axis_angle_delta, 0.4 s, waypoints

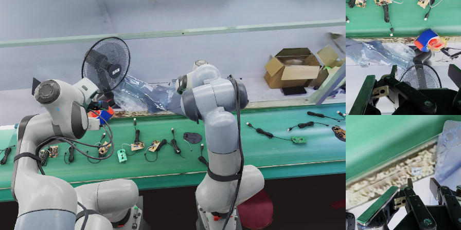R 618 -214 42, 1 0 -100, 41 91 0, 36. L 352 288 404, 47 1 -88, 1 100 1, 88. Camera -194 -30 1113, 56 -2 -82, -7 -100 -3

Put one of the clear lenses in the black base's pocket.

right position: -0.5 0.1 -1.4; rotation: -0.08 0.38 0.92 1.9; gripper: 3.6
